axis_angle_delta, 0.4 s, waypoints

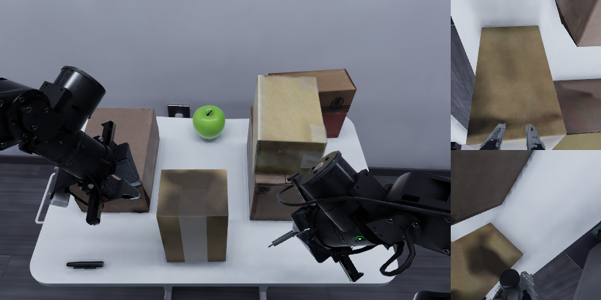R 169 -142 154, 40 25 -88, -73 -50 -47, 9. L 226 126 190, 11 -47 -88, 99 1 12, 15. Camera -120 -4 698, 65 -3 -76, -2 -100 2

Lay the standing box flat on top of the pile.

right position: 1.0 -2.0 -3.0; rotation: 0.41 0.65 -0.64 11.8; gripper: 0.0
left position: 0.0 0.5 -2.0; rotation: -0.72 -0.37 -0.59 1.3; gripper: 2.8
